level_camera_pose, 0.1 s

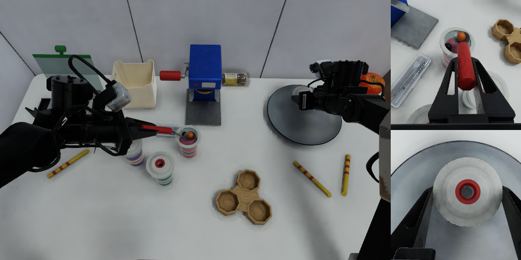R 334 600 470, -10 71 69, 99 -1 14, 69. L -97 485 284, 84 47 27, 39 -18 -90, 15. Camera 656, 0 86 50, 100 0 0
R584650367490571569599499514069 L476621321584547527539482410015

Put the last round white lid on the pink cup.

R584650367490571569599499514028 L475623322584547527545469416000
